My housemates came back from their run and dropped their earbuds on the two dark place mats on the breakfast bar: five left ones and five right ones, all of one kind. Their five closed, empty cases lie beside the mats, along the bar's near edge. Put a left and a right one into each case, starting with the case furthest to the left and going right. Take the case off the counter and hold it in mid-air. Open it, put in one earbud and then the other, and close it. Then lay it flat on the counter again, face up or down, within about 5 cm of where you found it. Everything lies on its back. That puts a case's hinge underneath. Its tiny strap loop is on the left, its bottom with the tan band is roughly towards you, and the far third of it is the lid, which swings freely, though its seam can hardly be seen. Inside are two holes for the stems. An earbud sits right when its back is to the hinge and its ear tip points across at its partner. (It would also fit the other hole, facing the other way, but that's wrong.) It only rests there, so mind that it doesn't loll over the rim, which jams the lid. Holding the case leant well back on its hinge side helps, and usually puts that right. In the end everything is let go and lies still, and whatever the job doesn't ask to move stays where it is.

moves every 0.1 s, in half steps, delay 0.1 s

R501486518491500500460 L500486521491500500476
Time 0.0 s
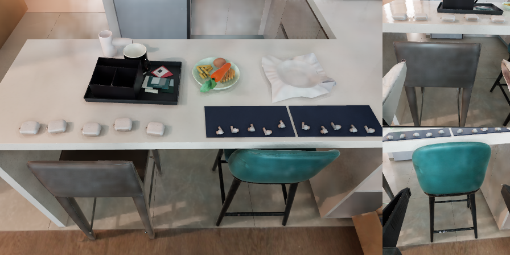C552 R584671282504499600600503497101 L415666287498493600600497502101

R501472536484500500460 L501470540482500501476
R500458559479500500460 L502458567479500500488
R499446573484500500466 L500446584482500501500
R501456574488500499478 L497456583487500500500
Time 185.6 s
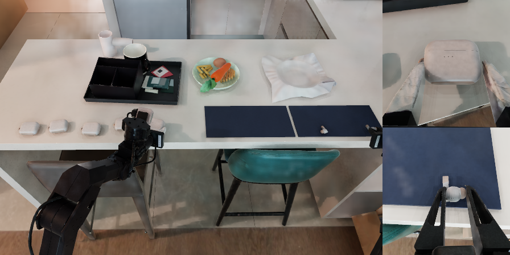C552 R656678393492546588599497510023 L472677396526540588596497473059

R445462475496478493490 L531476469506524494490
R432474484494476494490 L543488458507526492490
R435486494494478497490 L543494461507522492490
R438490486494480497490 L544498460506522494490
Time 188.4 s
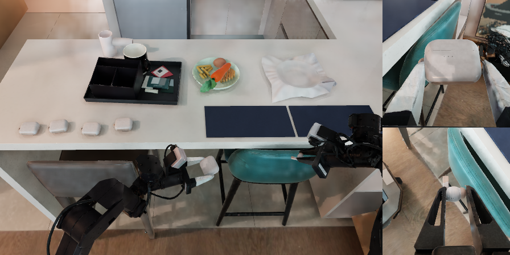C552 R580666357445571544554491584023 L516676354595507531531491405059

R433492464494478494490 L540498465505522493490
R455490476497486495490 L529500473504514495490
R458492477497486495490 L528502476504514495490
R449490473497484495490 L534500470503518494490
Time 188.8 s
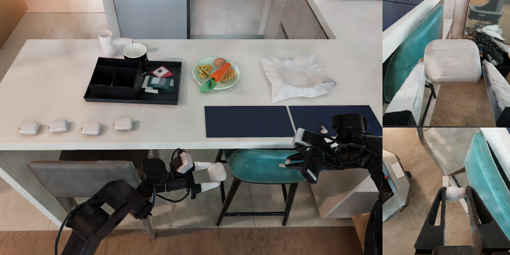C552 R569666351443575534544493589023 L521677349598503520520493402059

R432488466495480496490 L543498466505520493490
R455488479498486496490 L530500475503514496490
R459492479498486496490 L531500477502514495490
R453494471497484495490 L537498471503518494490
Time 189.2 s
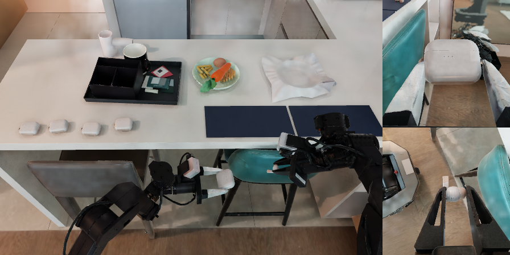C552 R559665346442577525534495594023 L527677344600500509509494401059

R442494468495480496490 L538498470505518493490
R457494475498486496490 L532502476504514495490
R472502481498488496490 L524502482503510496490
R479506477496488497490 L524498485503508496490
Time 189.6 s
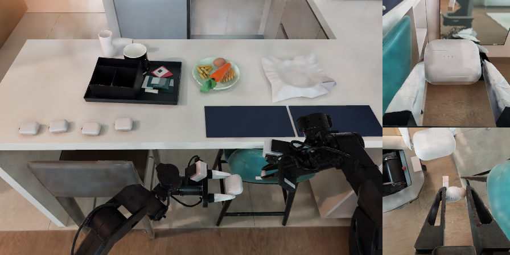C552 R550664340442579517523496597023 L533677340600496499499497400059

R480508479496490497490 L523496483503508496490
R483508482496492497490 L521496484503508496490
R487506484498492496490 L516498487501508497490
R489504488499494498490 L515498490501506497490
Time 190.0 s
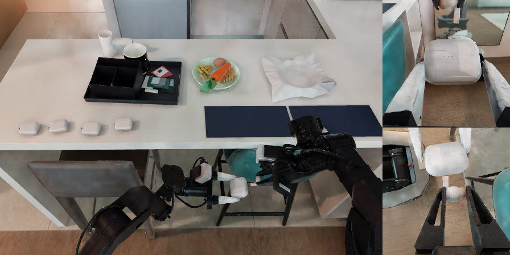C552 R546666337442581511517498599023 L536678337600494494494498400059

R492502489499494498490 L513496491
R492502489499494498490 L512496489501506497490
R490504490499494498490 L512496489501506497490
R493502490 L511496492
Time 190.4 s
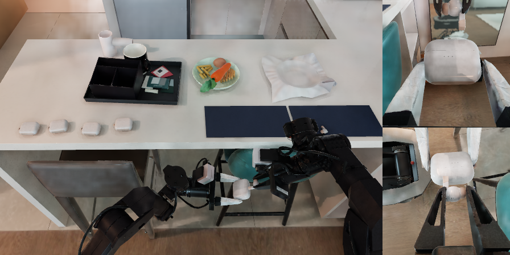C552 R544666335442581508513499599023 L538678336599494491491499400059

R497500495 L508496493
L506494494
L504494495
L503496496
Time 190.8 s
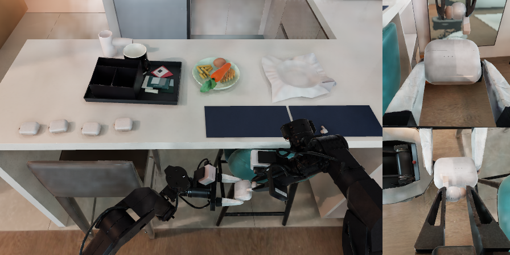C552 R543667334443582507511500599023 L539678336599493490490499401059

L504496495
L503496496
L503496496
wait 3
R503510505497500504490
R505520509497500506490
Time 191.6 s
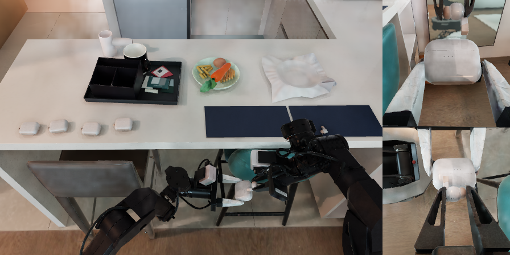C552 R543667334443582507511499599023 L539678335599493490490499401059

R510520506
R514516501
R520512498
R524512498
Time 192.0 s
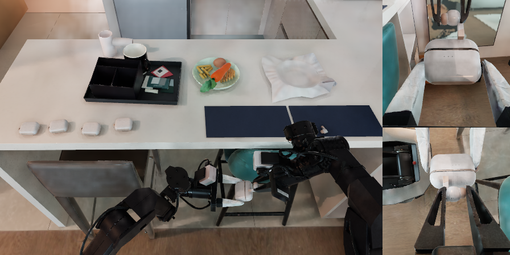C552 R545669334441580506511500599023 L539678335599493490489499401059

R524518498
R520522498
R512526498
R505528497
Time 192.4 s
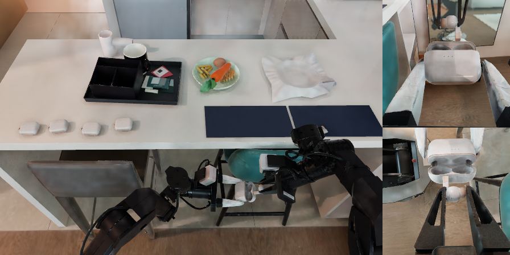C552 R549672334441580506511500599023 L539678335599493490489499401059

R506514499
R508498498
R496480493
R483468489500500500490
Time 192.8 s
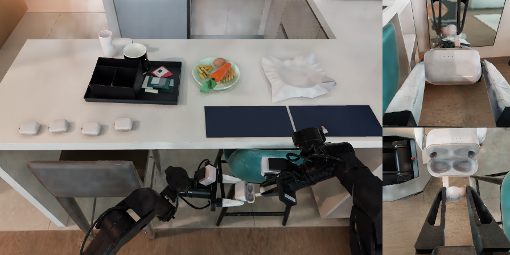C552 R551674333441581506511500599023 L539678335599493489489499401059

R479480491
R481494494
R486506496
R486510496
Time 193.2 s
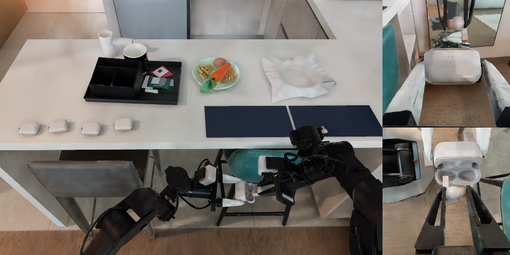C552 R548671332441580506511500599023 L539678335599493489489499401059

R488510495
R492506498
hold
hold
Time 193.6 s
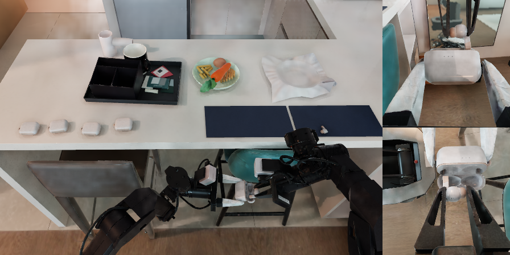C552 R546673331441580506511501599023 L539678335599493489489499401059

hold
R495504498
R488506499
R487508498
R487508498
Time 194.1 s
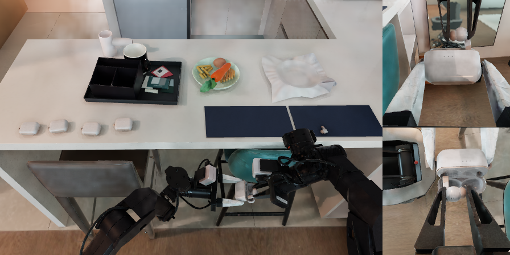C552 R544673331441580506511501599023 L539678335599493489489499401059

R491510496
R493510492
R496506493
R493504499
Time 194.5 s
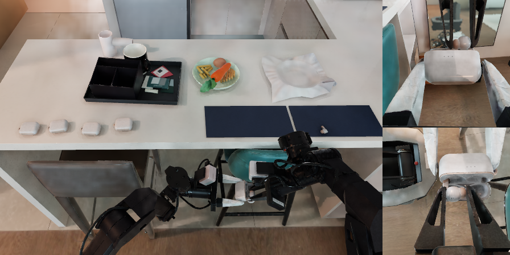C552 R543675331441580506511501599023 L539678335599493489489499401059

R490506503
R488510502
R488510502
R492506502
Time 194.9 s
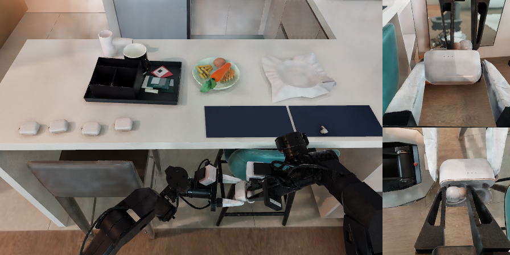C552 R541676331441580506511500599023 L539678335599493489489499401059

R497502499
R500502500
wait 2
R500502500499500498514
R500502500499500498505
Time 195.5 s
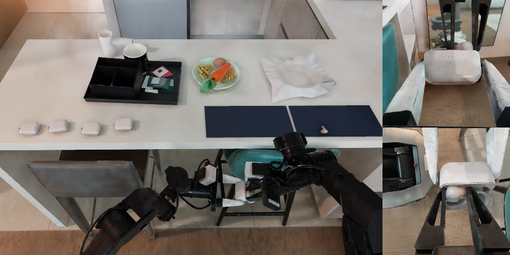C552 R540676331441580506511500599024 L539678335599493489489499401059

hold
hold
hold
hold
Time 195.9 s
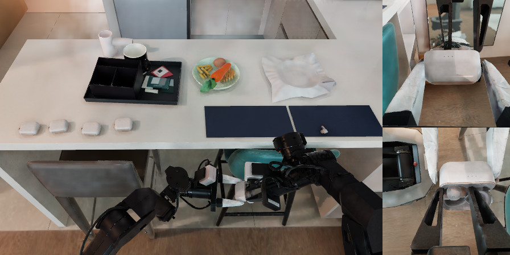C552 R540676331441581506511500599028 L539678335599493489489499401059

hold
R507494501
R514490501501500502500
R525484500
R536480499
R551478514505514504506
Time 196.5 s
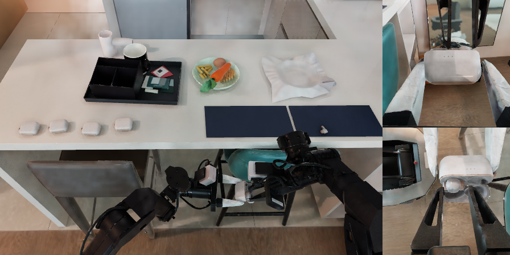C552 R543675331441581506510500599028 L539678335599493489489499401059

R561476528507524510506
R555478525507522508500
R554488528506520506500
R557496535507522508500
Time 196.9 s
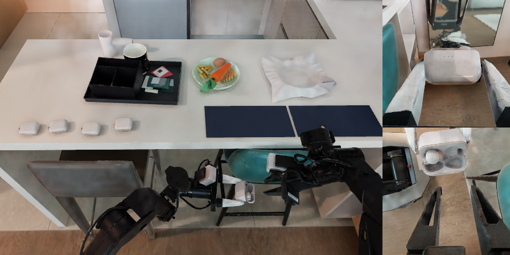C552 R553671335439578515522498597033 L539678335599493489489499401059

R568500543507526510500
R546502525505516504500
R544502526505514504500
R551502536506518506500
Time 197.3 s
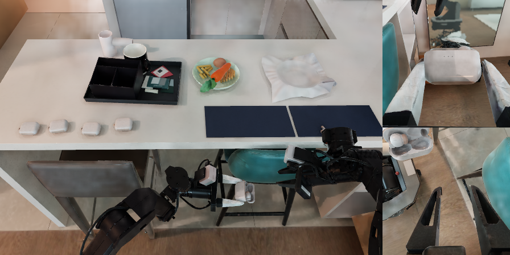C552 R563670342438574527535495594033 L539678335599493489489499401059

R569504544507524508500
R547502529506516506500
R546502530506516506500
R554502537507518508500
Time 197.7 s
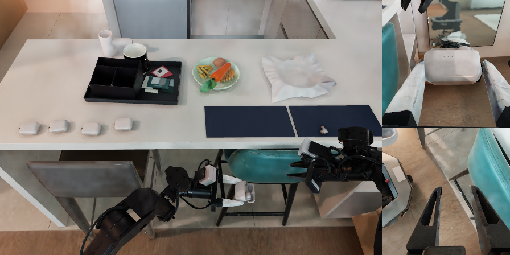C552 R573671348439570537546493588033 L539678335599493489489499401059

R568506543507522508500
R547504529503516505500
R545502528503516505500
R554500537507518508500
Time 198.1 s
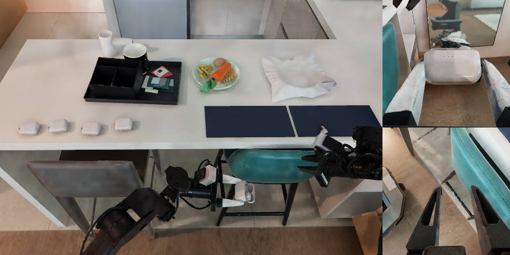C552 R582671355440565547557493582033 L539678335599493489489499401059

R569504544508522507500
R549506528505516504500
R545504528505514504500
R553502535507518508500
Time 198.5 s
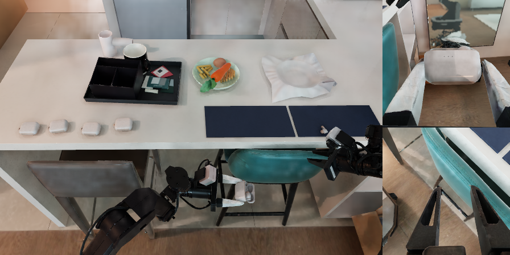C552 R592672362444561556567493574033 L539678335599493489489499401059

R569502544508522507500
R549506528505516504500
R545504528505514504500
R555502534507518508500
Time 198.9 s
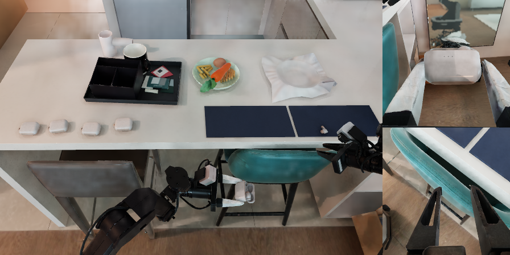C552 R602672369449556565575494565033 L539678335599493489489499401059

R568500543508522507500
R550506525505516504500
R543508529505516504500
R548508538506520506500
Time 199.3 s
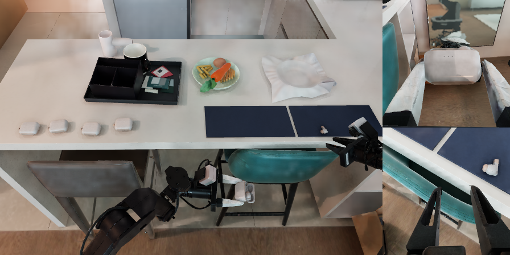C552 R611672376454551573583495556033 L539678335599493489489499401059

R550510539507520505500
R541512526505514504500
R521514523504512503500
R507514526504512503500
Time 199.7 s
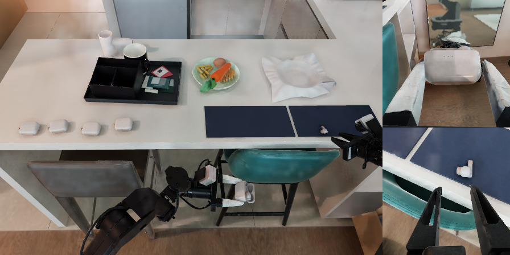C552 R619673382461546580589497545033 L539678335599493489489499401059

R498516522502510504500
R496518518502508504500
R498516513501506502500
R501514511501506502500
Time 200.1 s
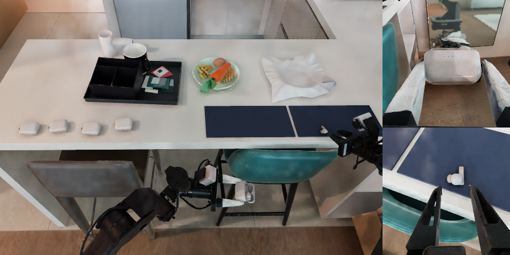C552 R619676387466543583592498539033 L539678335599493489489499401059

R499512512501506502500
R499512512501506502500
R499512510
R500508504
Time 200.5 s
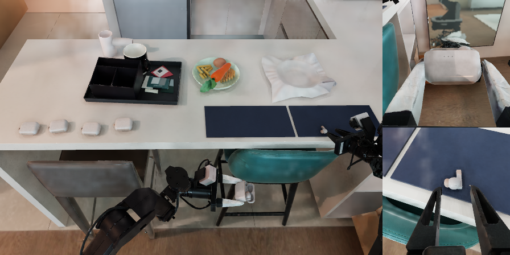C552 R619677390468542585594499535033 L539678335599493489489499401059

R501504502
hold
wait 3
R499508510501502502500
R496512518
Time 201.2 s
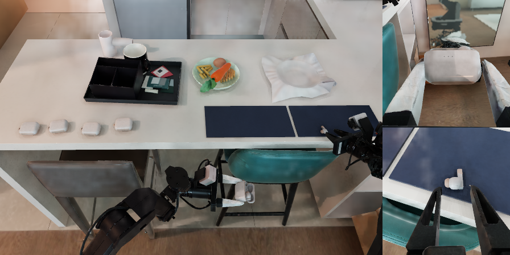C552 R619678390468542585594500535033 L539678335599493489489499401059

R491518521
R493516520
R496508514
R499508510
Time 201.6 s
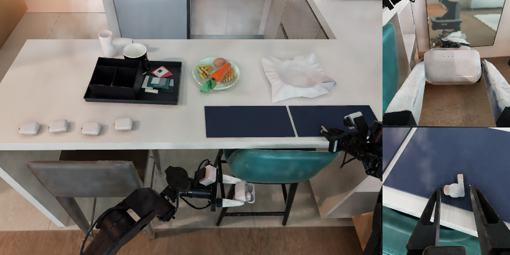C552 R617681394469542585594501534033 L539678335599493489489499401059

R498510508
R496512509
R496514509
R498510508
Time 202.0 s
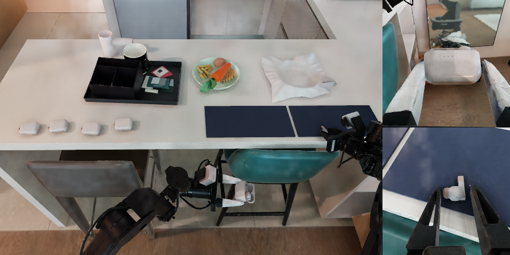C552 R617683395469542585594500534033 L539678335599493489489499401059

R500506504502500499466
R501502502502500499466
R500500500500500500477
R499502498500500500477
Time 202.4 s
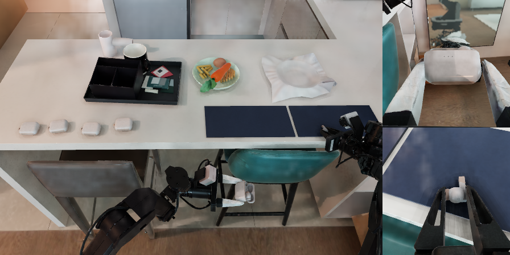C552 R617683396469541586594500534023 L539678335599493489489499401059

R499500498500500500477
hold
hold
hold
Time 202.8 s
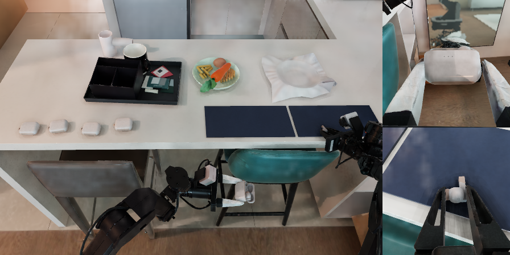C552 R617684396469541586594500534023 L539678335599493489489499401059

hold
R504476498497492495490
R505450497493482492490
R483434486493472490490
R468430474493468488490
R451454460493472490490
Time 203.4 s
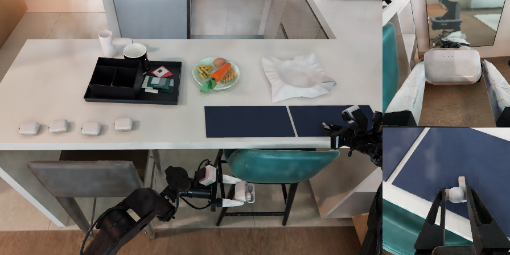C552 R614676394460548578588496548023 L539678335599493489489499401059

R445476457496478493490
R438496449493480495490
R460494465495486496490
R461488466495486496490
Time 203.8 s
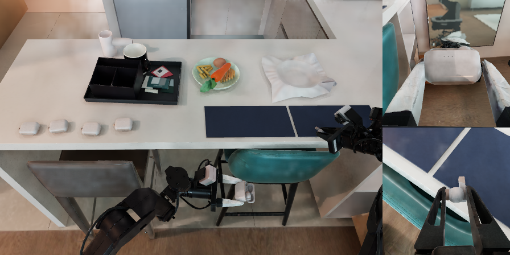C552 R604673385451554568579495561023 L539678335599493489489499401059

R452488458497482495490
R443488449494480494490
R460490467498486496490
R461490466497486495490
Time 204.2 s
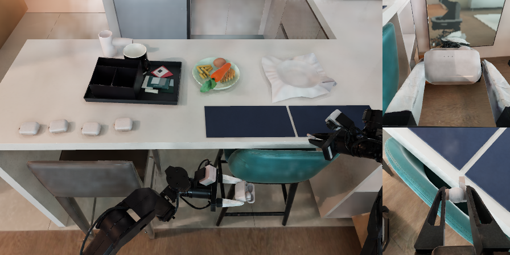C552 R595672378446558560571494570023 L539678335599493489489499401059

R456494456496484493490
R442492447493480492490
R461490466497486495490
R464490467497488495490
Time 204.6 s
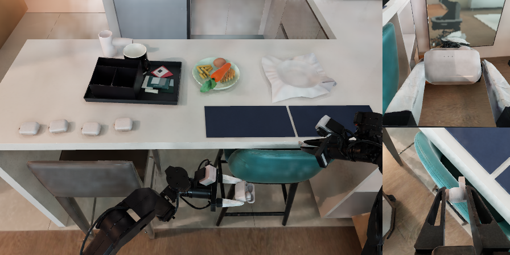C552 R587671370442563552563493578023 L539678335599493489489499401059

R457494458494484494490
R442494447492480493490
R460490467498486496490
R464490467498486496490
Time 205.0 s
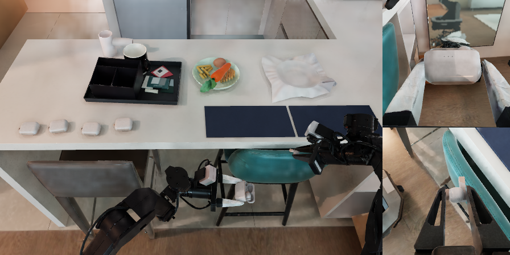C552 R578670362440567543554494584023 L539678335599493489489499401059

R457494458496482493490
R442494447493480492490
R461492466497486495490
R464492467497486495490
